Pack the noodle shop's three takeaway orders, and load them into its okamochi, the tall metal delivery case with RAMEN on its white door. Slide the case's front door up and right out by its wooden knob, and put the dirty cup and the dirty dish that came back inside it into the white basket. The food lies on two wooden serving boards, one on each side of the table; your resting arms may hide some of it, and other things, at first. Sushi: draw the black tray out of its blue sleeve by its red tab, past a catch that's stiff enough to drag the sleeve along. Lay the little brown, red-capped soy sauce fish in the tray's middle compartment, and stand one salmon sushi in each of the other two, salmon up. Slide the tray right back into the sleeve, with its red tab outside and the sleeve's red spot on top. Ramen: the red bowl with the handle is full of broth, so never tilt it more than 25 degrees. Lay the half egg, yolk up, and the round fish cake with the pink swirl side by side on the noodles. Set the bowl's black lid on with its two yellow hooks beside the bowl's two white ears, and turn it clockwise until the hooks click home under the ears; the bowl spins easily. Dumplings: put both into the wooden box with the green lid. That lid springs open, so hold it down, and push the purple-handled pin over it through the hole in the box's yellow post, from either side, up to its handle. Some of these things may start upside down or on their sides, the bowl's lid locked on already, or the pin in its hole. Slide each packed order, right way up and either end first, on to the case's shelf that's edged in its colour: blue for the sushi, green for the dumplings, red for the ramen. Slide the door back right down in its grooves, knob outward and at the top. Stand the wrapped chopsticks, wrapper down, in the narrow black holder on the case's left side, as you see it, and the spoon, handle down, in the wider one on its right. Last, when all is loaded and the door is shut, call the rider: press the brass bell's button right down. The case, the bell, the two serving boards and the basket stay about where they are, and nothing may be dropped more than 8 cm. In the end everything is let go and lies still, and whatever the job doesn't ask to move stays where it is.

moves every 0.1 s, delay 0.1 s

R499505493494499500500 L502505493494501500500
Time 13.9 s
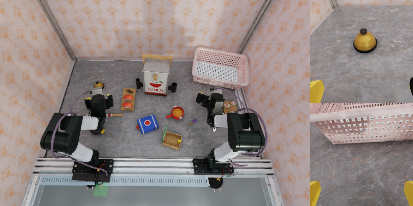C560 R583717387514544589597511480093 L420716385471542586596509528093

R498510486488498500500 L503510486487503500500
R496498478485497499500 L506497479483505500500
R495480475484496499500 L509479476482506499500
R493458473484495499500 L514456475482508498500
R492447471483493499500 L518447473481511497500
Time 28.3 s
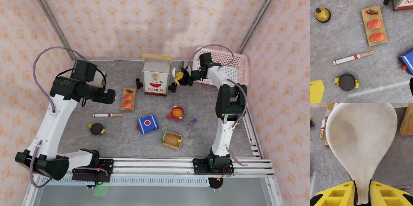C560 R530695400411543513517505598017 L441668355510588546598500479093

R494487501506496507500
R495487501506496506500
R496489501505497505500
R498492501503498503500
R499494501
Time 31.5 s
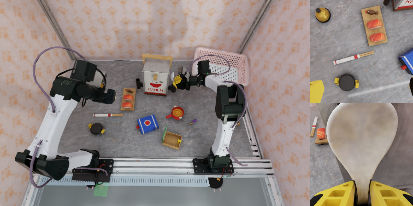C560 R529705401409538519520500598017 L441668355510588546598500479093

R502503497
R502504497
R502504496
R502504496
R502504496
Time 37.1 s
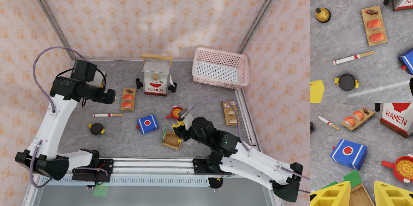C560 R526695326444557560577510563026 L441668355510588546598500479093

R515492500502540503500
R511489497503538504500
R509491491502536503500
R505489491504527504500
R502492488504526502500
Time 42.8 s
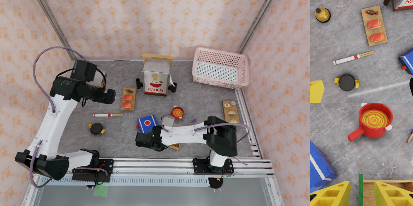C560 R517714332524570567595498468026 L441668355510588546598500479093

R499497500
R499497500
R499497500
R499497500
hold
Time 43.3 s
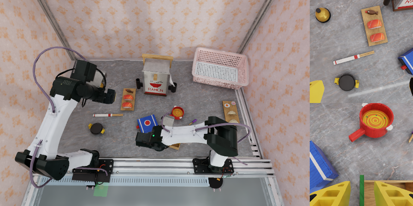C560 R517714333523570567595500468026 L441668355510588546598500479093

hold
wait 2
R500500500500500500492
R500500500500500500492
R500500500500500500486
R500500500500500500488
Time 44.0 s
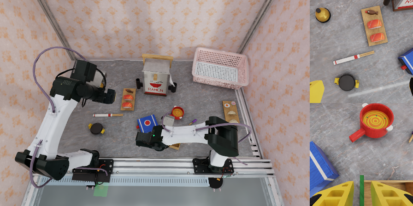C560 R517714333523570567595500468013 L441668355510588546598500479093

R500500500500500500491
R500500500500500500495
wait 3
R503494499500500499499
R505488498500500497499
R500478499499497497499
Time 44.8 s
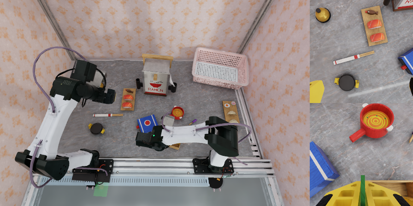C560 R517714333522570567595500468002 L441668355510588546598500479093

R495468500499495497499
R494465514499487498499
R498467527499481498499
R503476528499482497499
R504482531500480497499
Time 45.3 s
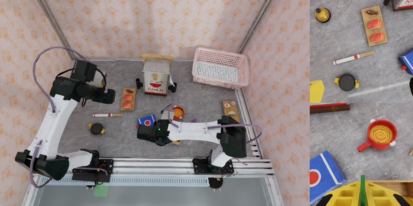C560 R518702339515571569598501478003 L441668355510588546598500479093

R502487530499477497499
R501487533499476498499
R501482536499476501499
R497480537500474503499
R496481537500472503499
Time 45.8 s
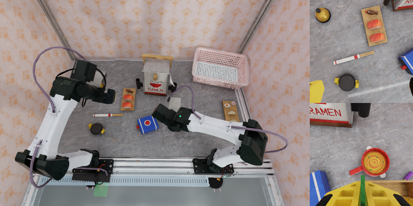C560 R526696352504572570600496498003 L441668355510588546598500479093

R489486525501477503499
R487485526502476504499
R488483529503476506499
R492481532503478508499
R496482532505475508499
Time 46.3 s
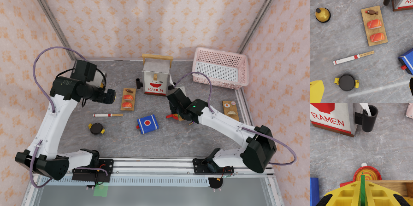C560 R533694364493574567599495516003 L441668355510588546598500479093

R494484530506470508499
R496491528507466509499
R497496524508465508499
R494502517509462508499
R493503514510461508499
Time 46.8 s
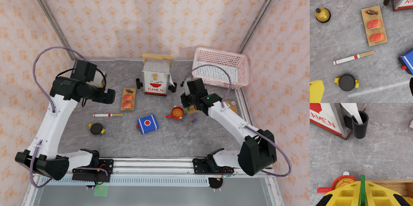C560 R543698371476576560592498540003 L441668355510588546598500479093

R492503514510464508499
R491502514510468508499
R488502514509472508499
R486500512508477507499
R487498512508482507499
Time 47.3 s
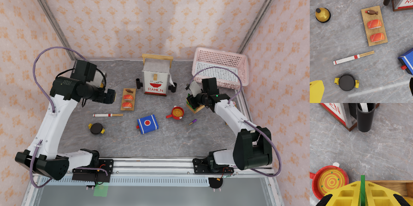C560 R549704373459576551578500563003 L441668355510588546598500479093

R488495512508486507499
R490494513507489508499
R491495513506490507499
R491496513506491507499
R491495514506492507499
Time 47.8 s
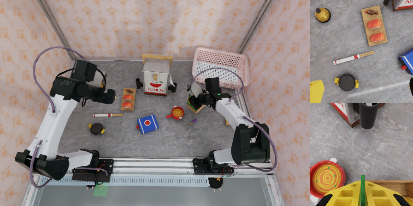C560 R550707374456576548574500568003 L441668355510588546598500479093

R491493514506492507499
R490492513506493508499
R488490513506493508499
R487488513507494508499
R486488512507494508499
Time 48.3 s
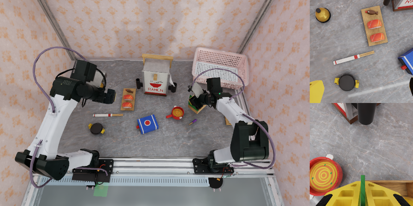C560 R552708374455576547573500569003 L441668355510588546598500479093

R486488512507494507499
R486488513507494507499
R488488512506495507499
R490488510506496506499
R492488508505497504499
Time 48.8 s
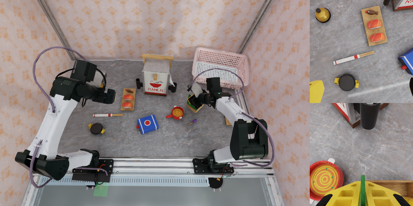C560 R550708376451573547570502571003 L441668355510588546598500479093

R495490506504498503499
R498493504503499501499
R499496502
hold
hold
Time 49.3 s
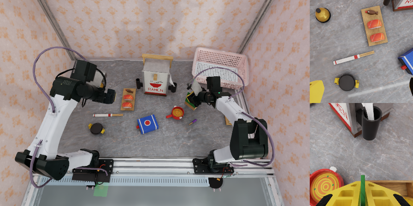C560 R548705377448570549569501572003 L441668355510588546598500479093

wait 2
R501505501501500499499
R501508504502500498499
R501513503
R502519501
R502523498
R502523495
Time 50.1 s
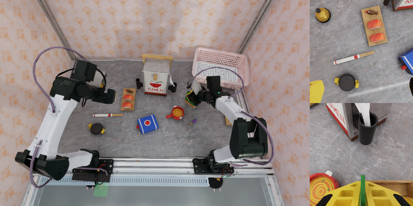C560 R548705380447568552568497573003 L441668355510588546598500479093

R502523493497501498499
R502522493497501498499
R503523492496501498499
R503524491495501498499
R503523491495501498499
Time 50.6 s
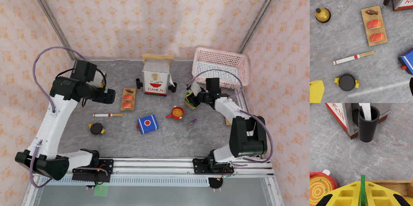C560 R548709379447568551568498573003 L441668355510588546598500479093

R502520492496501498499
R503518492496501498499
R503517492497501498499
R503516492496501498499
R502516492496501498499
